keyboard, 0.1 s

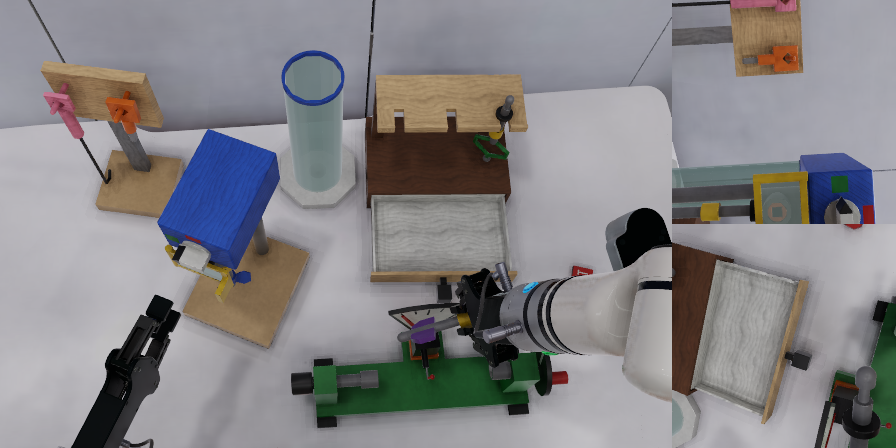R 133 716 203, -22 94 26, 31 32 -90, 16. L -163 658 187, 37 0 93, 0 -100 0, 29. Camera 914, 0 92 39, 100 0 0

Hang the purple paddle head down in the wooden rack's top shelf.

R> r2 w11 i2 q2 l2 x15
